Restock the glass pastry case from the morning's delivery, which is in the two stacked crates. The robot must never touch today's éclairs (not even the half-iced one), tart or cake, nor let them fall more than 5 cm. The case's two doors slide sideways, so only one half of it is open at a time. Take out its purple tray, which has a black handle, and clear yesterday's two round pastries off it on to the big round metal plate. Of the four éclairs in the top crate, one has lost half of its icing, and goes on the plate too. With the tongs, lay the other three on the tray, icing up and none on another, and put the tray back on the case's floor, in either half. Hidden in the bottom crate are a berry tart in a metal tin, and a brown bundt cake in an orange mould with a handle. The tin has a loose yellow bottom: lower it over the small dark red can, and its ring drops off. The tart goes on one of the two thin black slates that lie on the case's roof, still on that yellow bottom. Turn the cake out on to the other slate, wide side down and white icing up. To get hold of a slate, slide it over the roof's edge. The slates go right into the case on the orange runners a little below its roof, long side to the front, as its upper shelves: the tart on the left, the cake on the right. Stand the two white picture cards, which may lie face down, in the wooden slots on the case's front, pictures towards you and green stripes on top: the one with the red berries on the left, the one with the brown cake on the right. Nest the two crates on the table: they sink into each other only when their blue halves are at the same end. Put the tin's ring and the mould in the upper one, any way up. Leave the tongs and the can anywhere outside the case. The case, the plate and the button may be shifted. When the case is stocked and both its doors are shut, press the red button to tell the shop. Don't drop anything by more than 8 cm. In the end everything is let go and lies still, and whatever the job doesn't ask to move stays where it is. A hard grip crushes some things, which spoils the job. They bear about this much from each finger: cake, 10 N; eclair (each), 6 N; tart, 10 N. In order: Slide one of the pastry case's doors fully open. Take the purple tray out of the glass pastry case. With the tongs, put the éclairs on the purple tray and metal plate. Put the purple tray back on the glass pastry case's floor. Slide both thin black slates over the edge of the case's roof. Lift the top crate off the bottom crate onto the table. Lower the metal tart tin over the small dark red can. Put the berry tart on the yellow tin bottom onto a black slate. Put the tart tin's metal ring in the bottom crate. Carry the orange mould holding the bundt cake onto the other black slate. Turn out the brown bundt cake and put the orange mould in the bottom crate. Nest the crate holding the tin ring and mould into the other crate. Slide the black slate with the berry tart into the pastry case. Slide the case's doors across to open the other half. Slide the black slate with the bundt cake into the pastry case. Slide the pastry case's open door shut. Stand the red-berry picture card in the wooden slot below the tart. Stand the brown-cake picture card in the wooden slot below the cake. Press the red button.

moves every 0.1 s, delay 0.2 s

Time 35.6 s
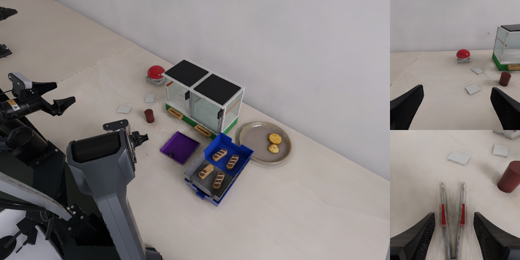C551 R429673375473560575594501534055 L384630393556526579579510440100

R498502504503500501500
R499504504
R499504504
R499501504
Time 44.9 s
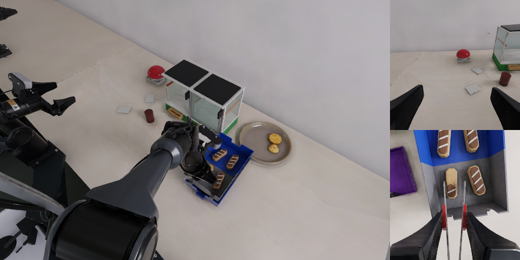C551 R499650325515598513568500427034 L384630393556526579579510440100

R498510505
R498507505
R499505505
R499504504
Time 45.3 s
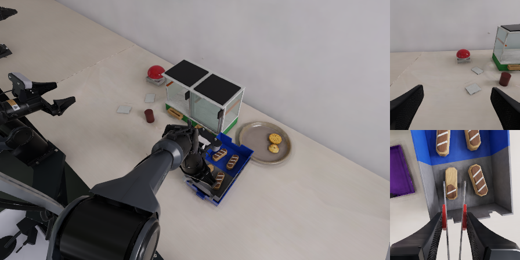C551 R499652325515598513568500427034 L384630393556526579579510440100

R499504504
R499504504
R499503504
R499503503
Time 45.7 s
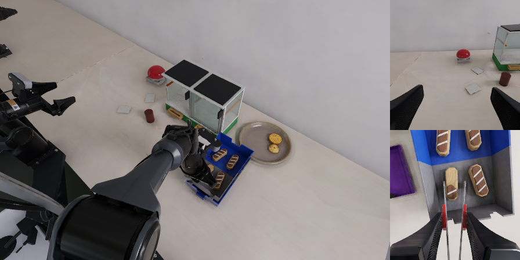C551 R499652325515598513568500427034 L384630393556526579579510440100

R499501502
hold
hold
hold
